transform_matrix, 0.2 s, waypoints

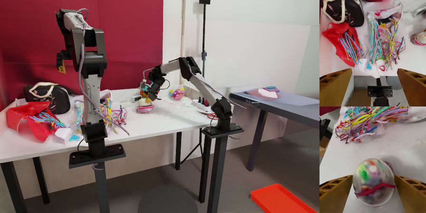R 437 -29 74, -17 70 -70, 97 2 -23, 86. L 274 355 315, 47 1 -88, -1 -100 -1, 94. Camera -696 323 452, 87 -35 -33, -37 -93 1
right matrix: 0.146 0.974 -0.174 0.437 0.718 0.016 0.695 -0.029 0.680 -0.227 -0.697 0.074; gripper: 0.086
left matrix: 0.884 -0.007 0.468 0.274 -0.011 -1.000 0.007 0.355 0.468 -0.011 -0.884 0.315; gripper: 0.094

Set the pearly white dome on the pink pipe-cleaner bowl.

right matrix: 0.146 0.974 -0.175 0.437 0.715 0.019 0.699 -0.028 0.684 -0.227 -0.693 0.073; gripper: 0.081
left matrix: 0.884 -0.006 0.468 0.274 -0.011 -1.000 0.007 0.355 0.468 -0.012 -0.884 0.315
